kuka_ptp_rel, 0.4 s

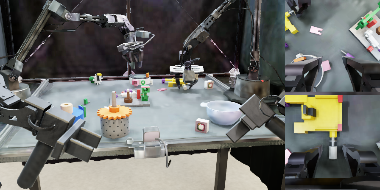R joints -31 4 46 -31 37 -88, 209 -245 21, 33 -5 -94, -16 -99 0, 42. L joints 35 39 -33 -26 83 81, 239 -20 113, -33 -28 -90, -72 69 5, 40. Camera -1022 106 369, 95 -11 -30, -12 -99 0

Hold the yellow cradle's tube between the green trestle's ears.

R: PTP_REL {A1 0.05, A2 0.06, A3 -0.08, A4 0.02, A5 0.04, A6 0.03}
R: GRIP(41.9)
L: PTP_REL {A1 -2.22, A2 1.52, A3 -1.49, A4 3.28, A5 -7.99, A6 -15.09}
L: GRIP(40.3)
